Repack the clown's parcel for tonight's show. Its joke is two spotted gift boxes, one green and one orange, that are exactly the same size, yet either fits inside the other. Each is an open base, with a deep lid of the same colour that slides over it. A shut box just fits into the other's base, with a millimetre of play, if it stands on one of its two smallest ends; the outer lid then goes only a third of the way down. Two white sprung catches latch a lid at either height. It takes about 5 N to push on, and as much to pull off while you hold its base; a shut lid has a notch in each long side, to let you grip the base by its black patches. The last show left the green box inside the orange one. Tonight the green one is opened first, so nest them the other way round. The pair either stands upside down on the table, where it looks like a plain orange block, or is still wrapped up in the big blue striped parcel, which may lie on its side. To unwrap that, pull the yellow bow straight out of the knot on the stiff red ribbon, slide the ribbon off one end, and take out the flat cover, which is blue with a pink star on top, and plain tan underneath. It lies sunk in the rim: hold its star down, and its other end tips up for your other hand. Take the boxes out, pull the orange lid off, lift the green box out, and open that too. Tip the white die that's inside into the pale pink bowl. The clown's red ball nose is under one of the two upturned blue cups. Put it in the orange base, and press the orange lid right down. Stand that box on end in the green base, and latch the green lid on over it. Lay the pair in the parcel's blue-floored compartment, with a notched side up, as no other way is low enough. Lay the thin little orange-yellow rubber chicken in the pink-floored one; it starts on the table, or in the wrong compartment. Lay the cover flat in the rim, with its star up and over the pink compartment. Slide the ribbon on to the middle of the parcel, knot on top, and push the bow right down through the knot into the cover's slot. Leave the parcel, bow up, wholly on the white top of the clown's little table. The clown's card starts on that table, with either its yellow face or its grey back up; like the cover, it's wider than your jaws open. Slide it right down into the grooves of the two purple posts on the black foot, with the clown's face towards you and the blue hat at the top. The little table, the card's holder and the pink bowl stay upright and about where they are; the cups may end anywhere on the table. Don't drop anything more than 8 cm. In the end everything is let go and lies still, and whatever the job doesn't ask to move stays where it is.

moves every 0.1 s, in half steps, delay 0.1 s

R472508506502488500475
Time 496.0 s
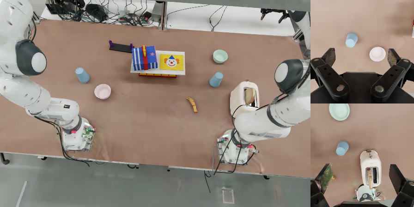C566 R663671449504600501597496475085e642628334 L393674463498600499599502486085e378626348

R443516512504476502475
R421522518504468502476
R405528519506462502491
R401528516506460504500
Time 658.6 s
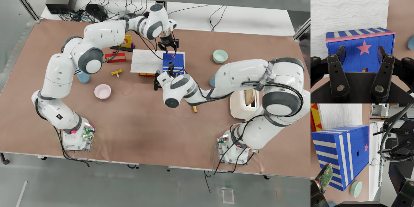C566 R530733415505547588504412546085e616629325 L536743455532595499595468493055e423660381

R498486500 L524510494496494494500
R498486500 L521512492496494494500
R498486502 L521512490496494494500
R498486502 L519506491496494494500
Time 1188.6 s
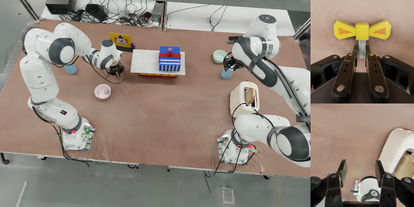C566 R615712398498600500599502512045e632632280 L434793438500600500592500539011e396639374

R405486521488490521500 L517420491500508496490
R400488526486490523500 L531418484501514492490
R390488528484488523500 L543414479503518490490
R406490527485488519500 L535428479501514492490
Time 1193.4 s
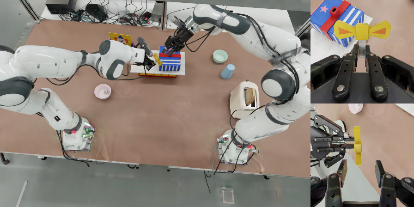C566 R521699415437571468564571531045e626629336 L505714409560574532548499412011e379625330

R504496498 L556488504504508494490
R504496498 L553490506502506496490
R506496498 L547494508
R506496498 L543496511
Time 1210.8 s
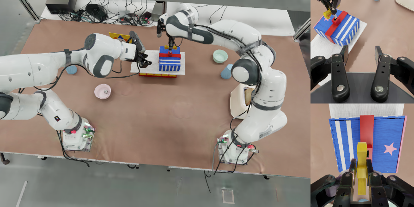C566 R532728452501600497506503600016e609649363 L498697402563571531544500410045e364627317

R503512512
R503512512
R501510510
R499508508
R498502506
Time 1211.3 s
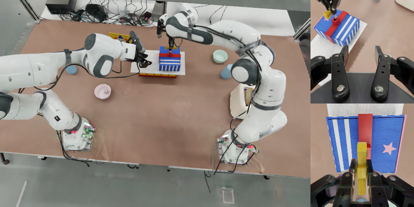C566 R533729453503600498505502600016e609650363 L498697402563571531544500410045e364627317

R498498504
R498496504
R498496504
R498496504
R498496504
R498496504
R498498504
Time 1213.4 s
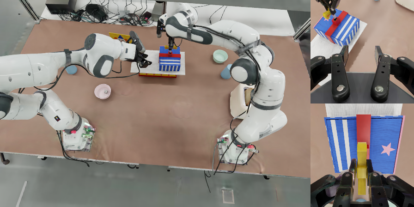C566 R533730453503600498504502600016e609650364 L498697402563571531544500410045e364627317

hold
R498502500500500504490
R496504502499500508490
R496506502499500508490
R496508502499500508490
R496510502499500508490
R494512500499500508490
R494512498499502508490
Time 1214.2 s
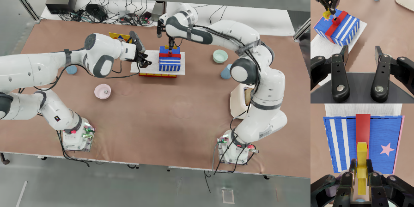C566 R533730454502600498504501600016e609650364 L498697402563571531544500410045e364627317

R496512498498502506490
R496514496498502506490
R496516496498502506490
R496518496498502506490
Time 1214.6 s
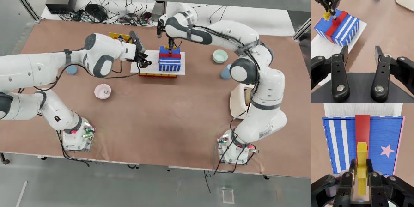C566 R532731454502600498504502600016e609651364 L498697402563571531544500410045e364627317

R498520496498502506490
R498522496498502506490
R498524496498502506490
R498518496500502506490
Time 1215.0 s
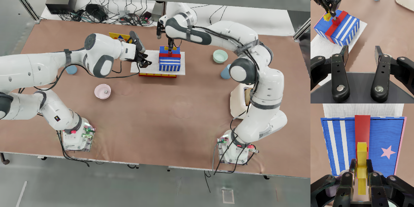C566 R532733454502600498504502600016e609652365 L498697402563571531544500410045e364627317

R498514496501502508490
R498510496501502508490
R498506496500502506490
R498504496500502506490
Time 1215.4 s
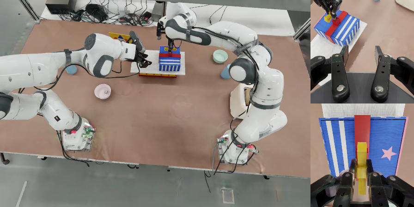C566 R532735454502600498504502600016e609652365 L498697402563571531544500410045e364627317

R498504496500502506490
R498504496500502506490
R498504496500502506490
R498502494500502506490
R498500494500502506490
R499496492
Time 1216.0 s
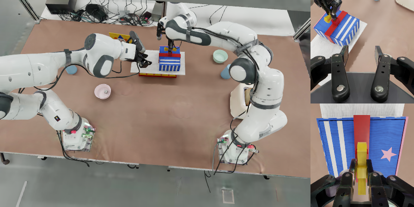C566 R532736455501600498504502600016e609652365 L498697402563571531544500410045e364627317

R499492490
R499492490
R499492490
R499490490
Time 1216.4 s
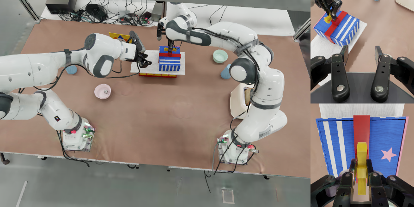C566 R532736455501600499504501600016e609651365 L498696402563571531544500410045e364627317

R499490492
R499490492
R499490492
R499490492
R499490492
R499490492
R500492494
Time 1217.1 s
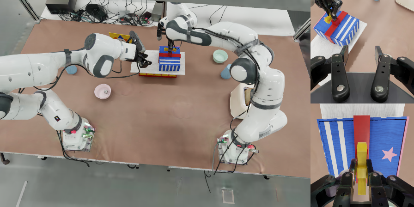C566 R532736454500600498505502600016e609651365 L498696402563571531544500410045e364627317

R500494494
R500498494
R500502494
R500504494
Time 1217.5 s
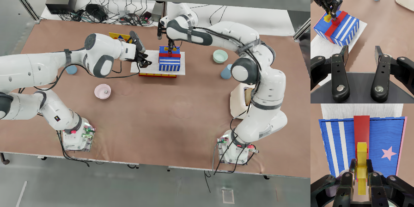C566 R532735454499600499505501600016e610650364 L498697402563571531544500410045e365627317

R500504496
R500504496
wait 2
R500508498
R500516498
R500522500
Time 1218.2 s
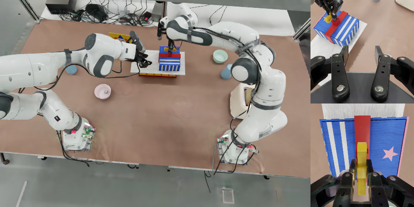C566 R532735454499600498505502600016e610650364 L498697402563571531544500410045e365627317

R500524500
R500522502
R500522502
R500524502
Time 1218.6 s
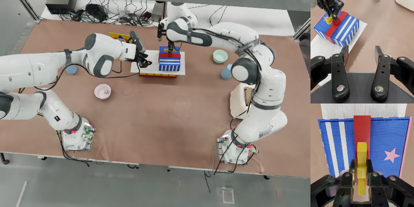C566 R532738454499600498505502600016e610650364 L498697402563571531544500410045e365627317

R500526500
R500522500
R500520500
R500516500
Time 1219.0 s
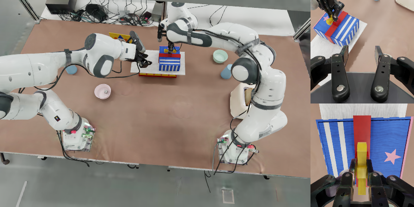C566 R532739454498600499505501600016e610650364 L498697402563571531544500410045e365627317

R500514500
R500514500
R500514500
R500514500
R500514500
R498510500
R498504500
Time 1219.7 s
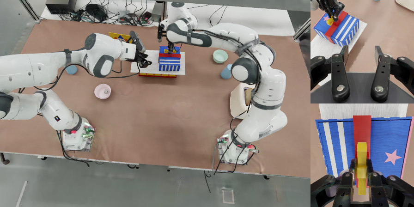C566 R532740454498600499505502600016e610650364 L498697402563571531544500410045e365627317

R498498500
R498494500
R496490500
R496486502
R496486502
R496486504
R496486504
R496486506
R496488506
R497490508
R497494508
R497496508
R497498508
R497500508
R497502508
R497504508
R497506508
R497510510
R497510510
R497510510
R497510510
R497510510
R497510510
R497510510
R497510508
R497510510
R497514508
R496518506
R496524504
R496528504
R496528502
R496528502
R496526500
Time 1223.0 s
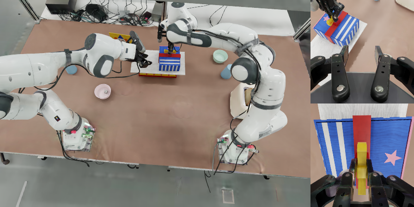C566 R532740454498600499505501600016e610650365 L498697402563571531544500410045e365627317

R496526500
R496526500
R496526500
R496526500
R496526500
R496514498498498498540 L500500500500500500540
R496502498498498498540 L500500500500500500540
R496498498498498498540 L500500500500500500539
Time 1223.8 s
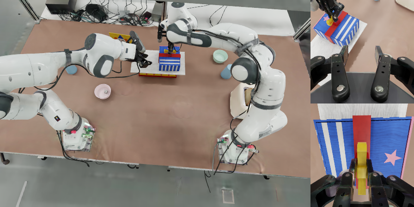C566 R532741454498600498505502600021e610651365 L498697402563571531544500410052e365627317

R496492500498500498540 L500500500500500500527
R496488502500500498540 L500500500500500500515
R498480504500500500534
R496448506500500500522
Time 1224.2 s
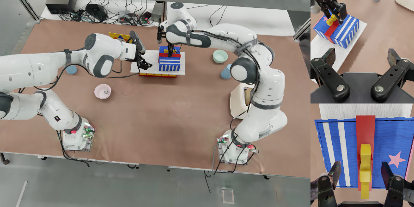C566 R532742453499600497504503600069e610651365 L498697402563571531544500410085e365627317

R498418506500500500510
R496412506
R504396502
R512390495
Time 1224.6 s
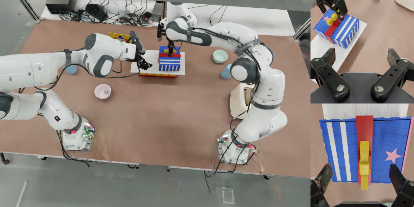C566 R532736453499600497505503600085e610651364 L498697402563571531544500410085e365627317

R515400491
R536414477
R558428466
R569442461
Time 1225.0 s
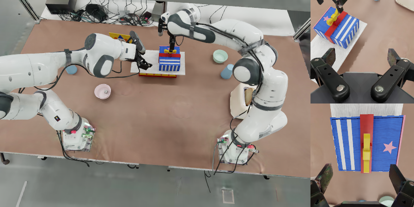C566 R533726452499600497505503600085e611647361 L498697402563571531544500410085e365627317

R587450451
R592452443
R586456445
R588456443
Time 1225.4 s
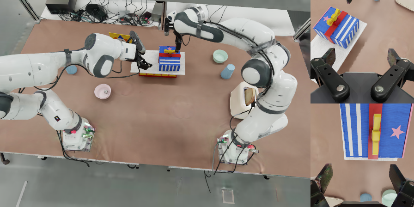C566 R543721446499600495504505600085e617640355 L498697402563571531544500410085e365627317

R586458443
R580460448506500502500
R561466461506500502500
R554468468506500502500
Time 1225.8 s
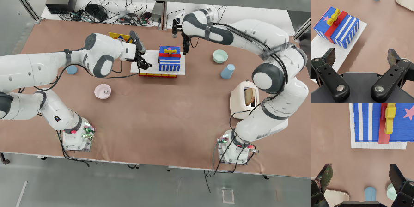C566 R553718439500600495504505600085e622634345 L498697402563571531544500410085e365627317

R546470474506500502500
R541472479
R537472481
R533470483
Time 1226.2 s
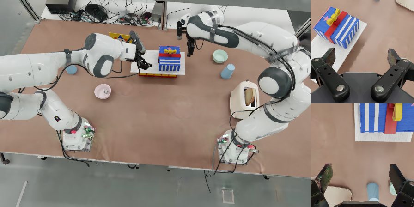C566 R559716435500600495504505600085e625631339 L498697402563571531544500410085e365627317

R529470486506500504500
R527470488506500504500
R525470490
R525472490
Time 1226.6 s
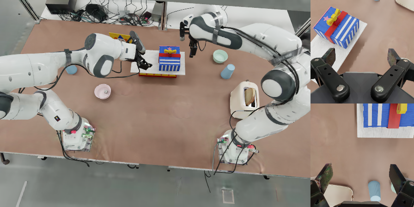C566 R562716433500600496505504600085e626629335 L498697402563571531544500410085e365627317

R521472492
R516474495
R512474497
R508476499
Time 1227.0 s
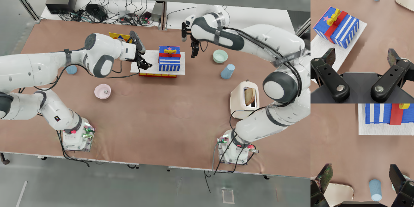C566 R564715431500600496505504600085e627628333 L498697402563571531544500410085e365627317

R508476501
R506476502
R506476502
R506474502
R506474502
R506474502
R506474502
R506474502
R508478501
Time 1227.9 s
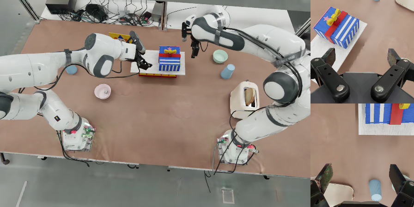C566 R564714431500600496505504600085e627628332 L498697402563571531544500410085e365627317

R506484500
R504494500
hold
R500504502
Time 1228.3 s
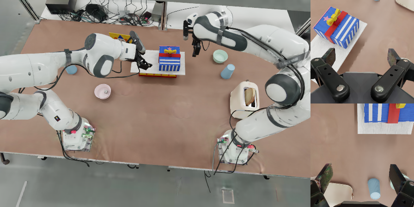C566 R565712431499600498504502600085e628628330 L498697402563571531544500410085e365627317

R500504502
hold
hold
hold
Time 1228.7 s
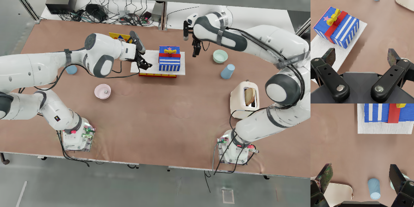C566 R565712431499600498504502600085e628628330 L498697402563571531544500410085e365627317

hold
hold
hold
hold
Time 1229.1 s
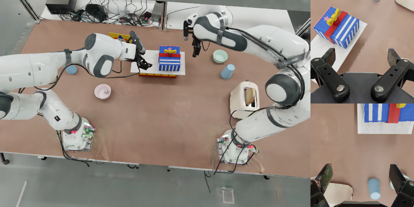C566 R565712431499600498504502600085e628628330 L498697402563571531544500410085e365627317

hold
hold
hold
hold
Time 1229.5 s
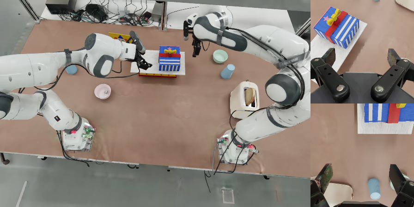C566 R565712431499600498504502600085e628628330 L498697402563571531544500410085e365627317

hold
hold
hold
hold
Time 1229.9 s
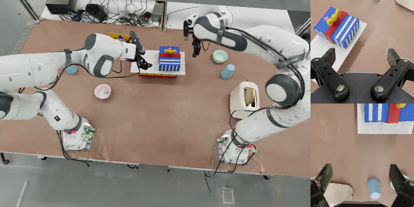C566 R565712431499600498504502600085e628628330 L498697402563571531544500410085e365627317

done
